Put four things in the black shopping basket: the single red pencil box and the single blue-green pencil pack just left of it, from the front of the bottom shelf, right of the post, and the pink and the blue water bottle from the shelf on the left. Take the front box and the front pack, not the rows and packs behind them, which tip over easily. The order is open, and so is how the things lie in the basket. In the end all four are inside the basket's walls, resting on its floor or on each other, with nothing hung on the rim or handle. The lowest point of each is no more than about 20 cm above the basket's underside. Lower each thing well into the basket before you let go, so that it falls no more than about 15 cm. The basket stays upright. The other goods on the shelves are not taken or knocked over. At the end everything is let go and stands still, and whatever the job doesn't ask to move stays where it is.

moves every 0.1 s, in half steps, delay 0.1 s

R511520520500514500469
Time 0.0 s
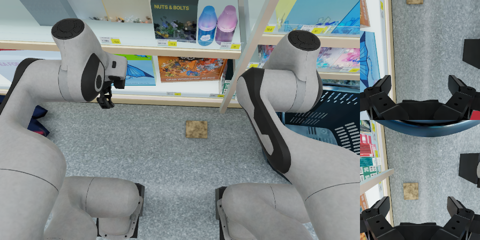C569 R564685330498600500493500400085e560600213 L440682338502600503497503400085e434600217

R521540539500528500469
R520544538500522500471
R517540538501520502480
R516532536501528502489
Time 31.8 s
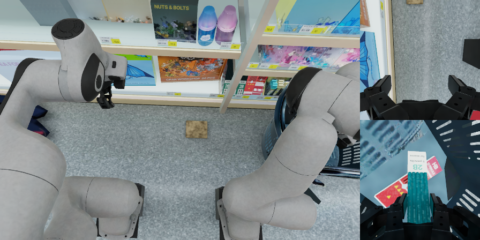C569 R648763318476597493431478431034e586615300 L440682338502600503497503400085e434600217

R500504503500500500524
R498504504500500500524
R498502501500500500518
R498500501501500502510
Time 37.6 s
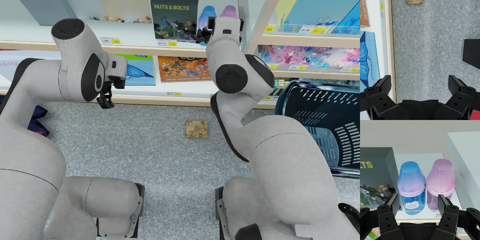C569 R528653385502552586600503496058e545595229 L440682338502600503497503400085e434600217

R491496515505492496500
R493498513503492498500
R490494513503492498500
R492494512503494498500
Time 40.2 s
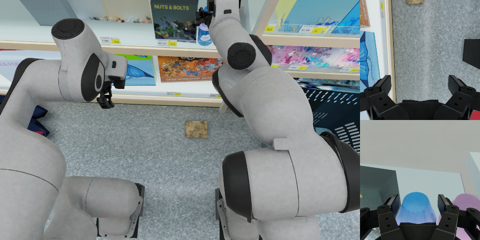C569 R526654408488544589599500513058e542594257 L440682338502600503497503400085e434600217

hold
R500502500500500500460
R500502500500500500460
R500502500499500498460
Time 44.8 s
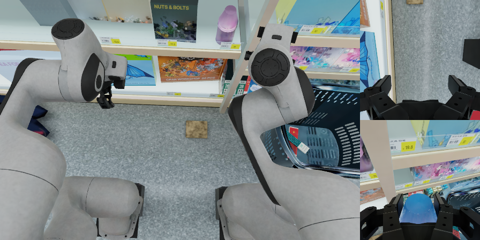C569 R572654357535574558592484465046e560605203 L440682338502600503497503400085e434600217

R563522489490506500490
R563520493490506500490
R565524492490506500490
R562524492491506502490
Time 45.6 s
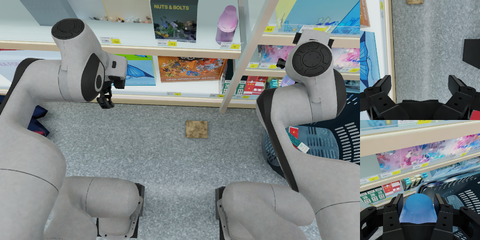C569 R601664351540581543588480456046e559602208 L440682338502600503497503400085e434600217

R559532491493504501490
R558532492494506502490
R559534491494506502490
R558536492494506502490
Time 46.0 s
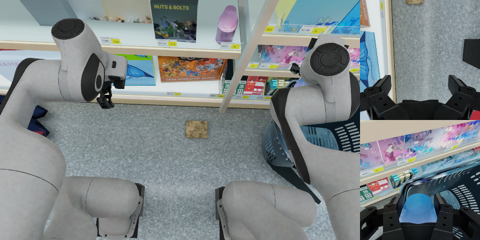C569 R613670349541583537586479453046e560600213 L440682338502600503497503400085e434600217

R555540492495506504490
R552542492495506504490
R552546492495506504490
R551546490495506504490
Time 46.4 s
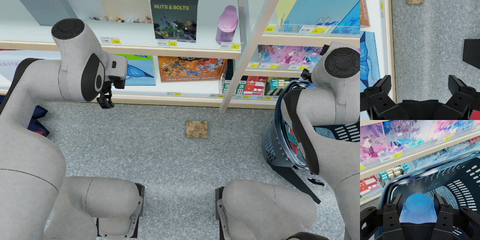C569 R625679346541586532583479449046e561597219 L440682338502600503497503400085e434600217

R548548493498506504490
R548550490498506504490
R547550491498506504490
R545554492498508504490
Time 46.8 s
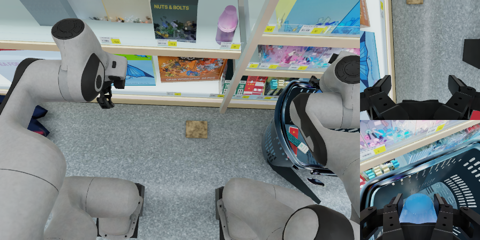C569 R633687344540587528581480445046e563595226 L440682338502600503497503400085e434600217

R545552492498508504490
R544554491498506504490
R544554491498506504490
R543554489498508504490
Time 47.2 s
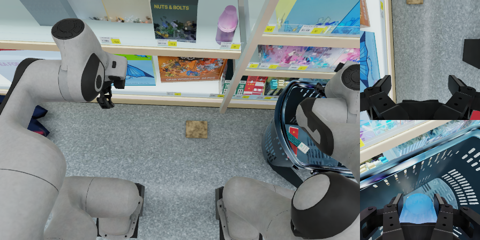C569 R643698341539589525578482440046e567593237 L440682338502600503497503400085e434600217

R541554490500508503490
R541554490500508503490
R543558489500508503490
R543556489500508503490
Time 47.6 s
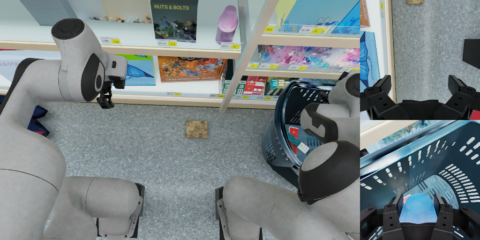C569 R652711338539590521574484435046e573593250 L440682338502600503497503400085e434600217

R541556490500508503490
R540558489500508503490
R539556492498508501490
R541558490500508500490
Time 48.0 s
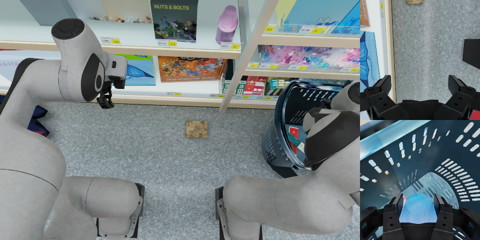C569 R661722336538590519570485430046e579595263 L440682338502600503497503400085e434600217

R541558490500510500490
R540556489500508500490
R539558492500508500490
R538558493500508500490
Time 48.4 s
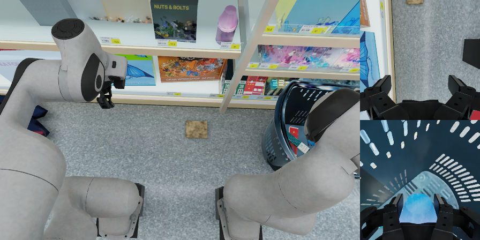C569 R668733333539591516565485426046e584600275 L440682338502600503497503400085e434600217

R539558492499510498490
R536556494499508498490
R533548497499508498490
R528542496499506498490
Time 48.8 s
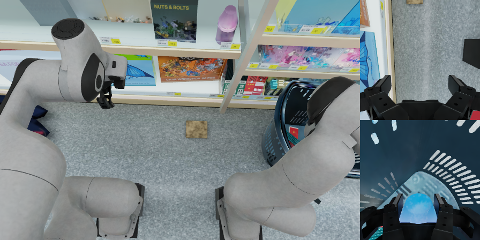C569 R676745331541590513560484421046e591608287 L440682338502600503497503400085e434600217

R524534499499504498490
R516524500
R514520499499504498490
R512518498
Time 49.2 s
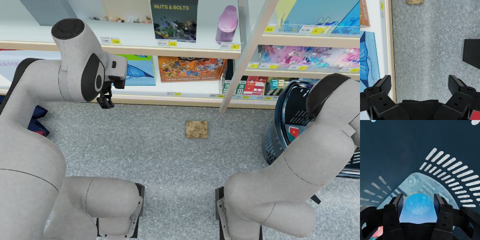C569 R679750331542590511558483420046e594612292 L440682338502600503497503400085e434600217

R510518500
R508514501500502500490
R509512498
R510514500
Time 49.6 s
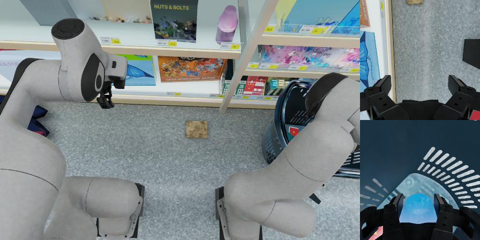C569 R681753330542590511556483419046e596615294 L440682338502600503497503400085e434600217

R507514499497502500490
R504510502499502498524
R500506503499500498524
R500504500500500500524
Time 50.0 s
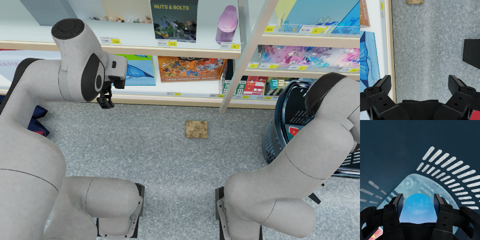C569 R682755331543590510555483418049e597617295 L440682338502600503497503400085e434600217

R502502496500500500518
R500502497500500500510
hold
hold
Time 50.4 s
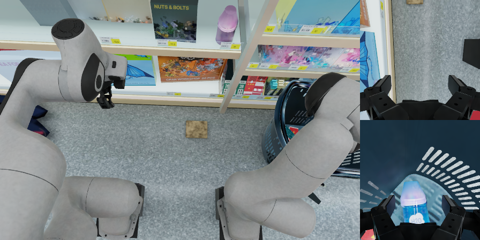C569 R682755330543590510555483418070e597617295 L440682338502600503497503400085e434600217

hold
hold
R486484498498498501505
R472468497498498504505
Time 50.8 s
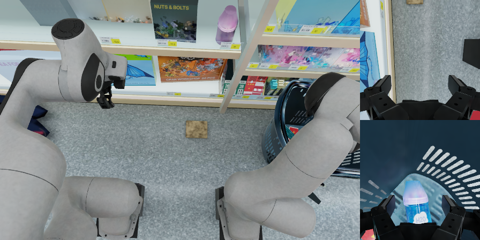C569 R682755330542590510556483419071e595615293 L440682338502600503497503400085e434600217

R453448496499498506500
R451440496499496506500
R439434500498496507500
R431426503498498507500
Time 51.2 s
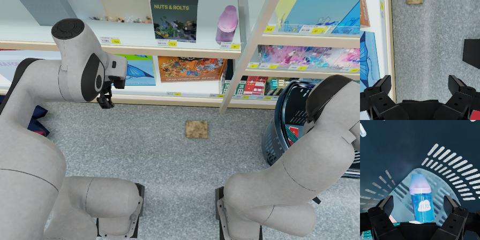C569 R672744330539592510558485420075e589605283 L440682338502600503497503400085e434600217

R425420508498498507500
R425424508498496507500
R428428509498496504500
R427426512
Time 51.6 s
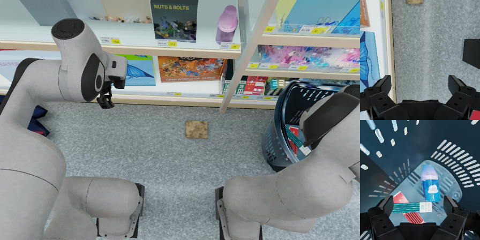C569 R658729333534593510560486422075e579596268 L440682338502600503497503400085e434600217

R425428511500498500500
R426430513
R424432514499498498500
R424432514499498496500
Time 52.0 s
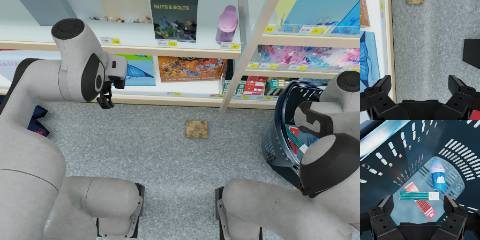C569 R641713337534593511562486423075e571592246 L440682338502600503497503400085e434600217

R422434514501498494500
R422436514501498494500
R417442517501498492500
R415446519501498492500
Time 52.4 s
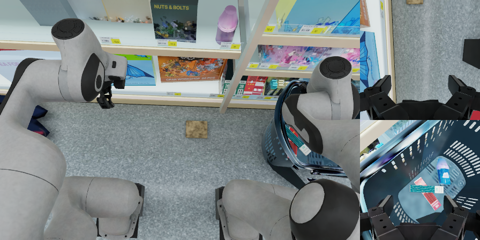C569 R626701340537592512563485424075e566593234 L440682338502600503497503400085e434600217

R424456517502498493500
R436464513503498495500
R445468511503498495500
R442472510503498495500
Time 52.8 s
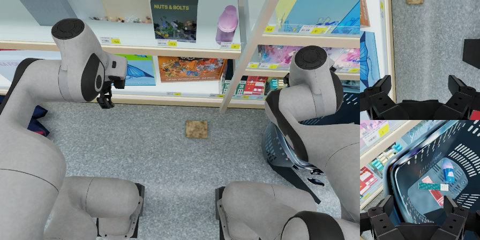C569 R610692344541590515564483425075e563595225 L440682338502600503497503400085e434600217

R437468511505496493500
R440470512505496493500
R441472509507498492500
R441472509507498492500
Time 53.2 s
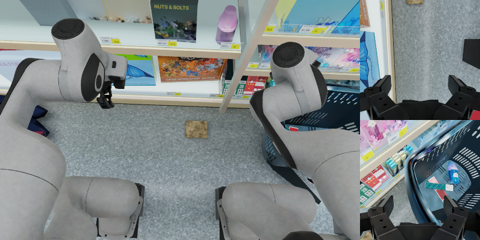C569 R598687347544588520566483427075e562596221 L440682338502600503497503400085e434600217

R439472510507496492500
R439474507508496494500
R439474510508496494500
R441474509509496493500
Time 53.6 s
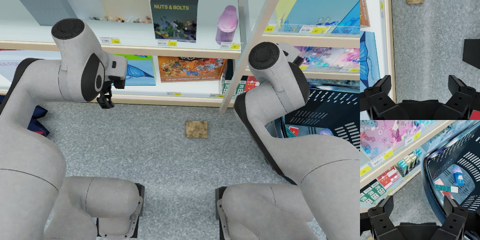C569 R583681349547584527568484428075e560597218 L440682338502600503497503400085e434600217

R439472510509496493500
R439472510511496491500
R440474512509496493500
R441474516512496493500
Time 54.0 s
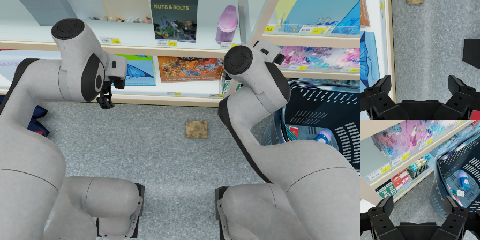C569 R572676352550580533570486430075e559598216 L440682338502600503497503400085e434600217

R443472522512494493500
R442474523512494493500
R444476529512496493500
R449472535514496492500
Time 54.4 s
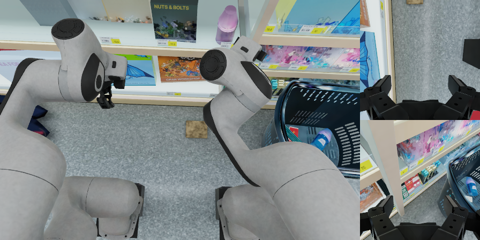C569 R559671356551575542573489432075e558598217 L440682338502600503497503400085e434600217

R451472539515494493500
R455474543515494493500
R459472548515494493500
R459472551513494494500
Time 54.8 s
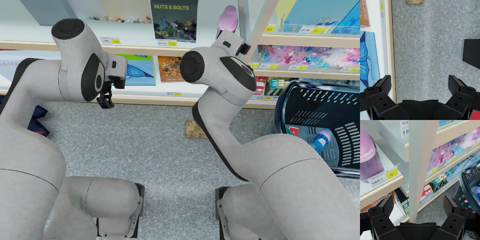C569 R547665365552567553576493435075e555596223 L440682338502600503497503400085e434600217

R464472554513494494500
R470472559515494493500
R472474561515494493500
R476476560512494496500
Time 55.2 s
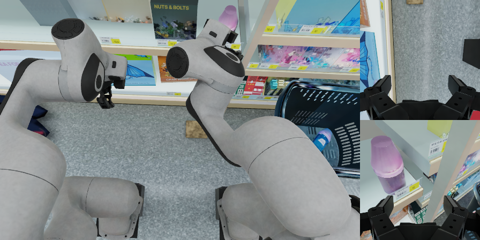C569 R539660376551560562579496438075e552594231 L440682338502600503497503400085e434600217

R482476555512494496500
R487480548510494497500
R490486539509496498500
R493488526506498498500
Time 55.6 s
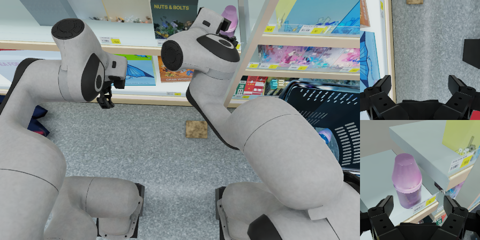C569 R536656385550555567581498441075e551593237 L440682338502600503497503400085e434600217

R495488522506498498500
R495490519506498498500
R496492518
R498494517503498498500
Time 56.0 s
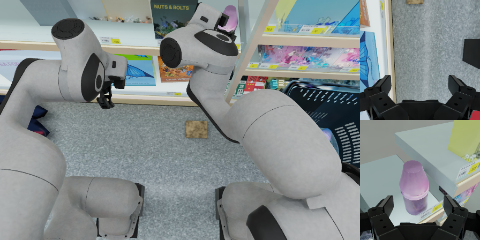C569 R535655389549552570582499443075e551593241 L440682338502600503497503400085e434600217

R498492517
R498492517504498499500
R497492515
R499496508
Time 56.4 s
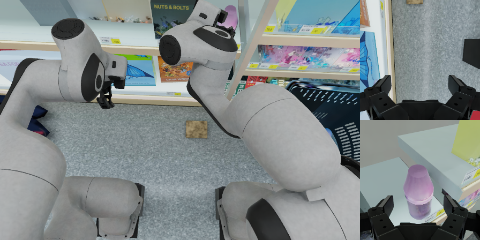C569 R534654391548551571583500444075e551592243 L440682338502600503497503400085e434600217

R499498506
R500498503
R502498503
R501496502
R501496502
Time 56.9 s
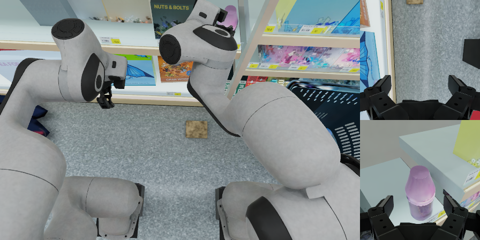C569 R534653392548551571583500444075e551592244 L440682338502600503497503400085e434600217

hold
hold
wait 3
R507502509
R515504519
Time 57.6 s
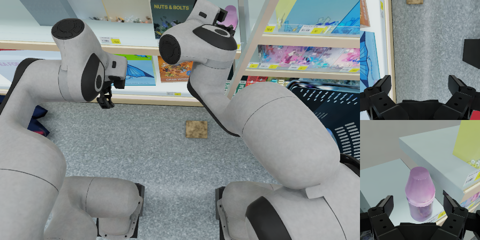C569 R534653392549551571583500444075e551592244 L440682338502600503497503400085e434600217

R522508531502500499500
R523508535503500498500
R523508535505500496500
R522508534
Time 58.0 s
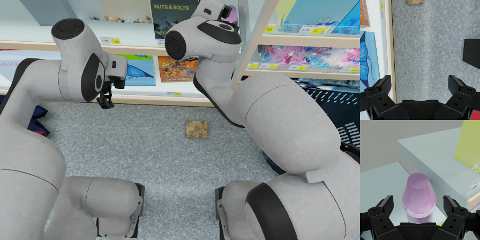C569 R539655399550548572582499443075e552592250 L440682338502600503497503400085e434600217

R519506531503498500500
R518506529503498500500
R518506526
R517508525503500498500
